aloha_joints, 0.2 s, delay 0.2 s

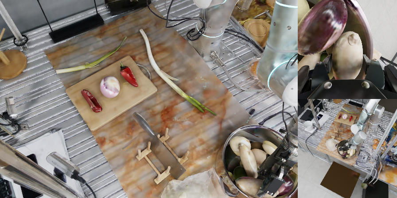R joints 84 -25 -8 126 -84 68 26, 224 628 111, 51 30 -81, 60 54 58, 58. Camera 623 546 990, -24 -39 -89, -88 48 2
[1.464, -0.445, -0.140, 2.198, -1.469, 1.179, 0.453, 0.61]

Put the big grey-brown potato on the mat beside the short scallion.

[1.466, -0.393, -0.121, 2.213, -1.392, 1.157, 0.380, 0.19]
